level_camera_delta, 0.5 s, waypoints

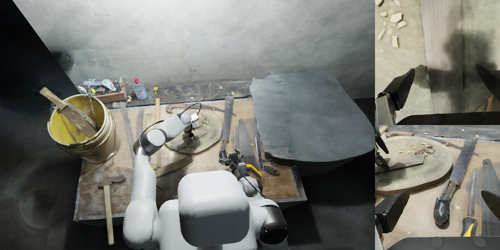R 229 1297 500, -17 55 82, 97 -3 22, 100. L 2 1398 642, 10 99 7, 53 0 -85, 86. Camera 1454, -1 88 47, 100 1 0

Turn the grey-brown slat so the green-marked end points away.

L503516502500500499495
